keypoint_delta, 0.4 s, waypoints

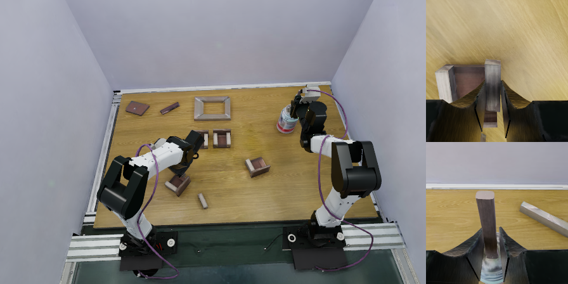R 323 790 692, -7 9 99, 100 1 7, 17. L -169 920 442, -43 85 30, 56 -1 83, 17. Camera 970, -2 85 53, 100 2 0

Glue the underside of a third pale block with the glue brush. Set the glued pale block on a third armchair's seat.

R499519505515490502481490500 L511513494489502483507500511
